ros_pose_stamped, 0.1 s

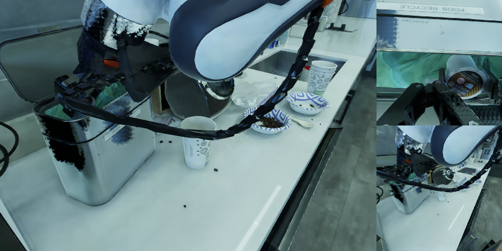R 517 571 206, 44 39 -81, -67 75 0, 50. Camera 86 569 408, 74 -39 -54, -46 -89 1
pose: {position: {x: 0.5173, y: 0.5713, z: 0.2065}, orientation: {x: -0.339, y: 0.888, z: 0.111, w: 0.290}}
gripper: {position: 0.0502}

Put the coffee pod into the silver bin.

pose: {position: {x: 0.5155, y: 0.5691, z: 0.2053}, orientation: {x: -0.339, y: 0.889, z: 0.109, w: 0.289}}
gripper: {position: 0.0104}
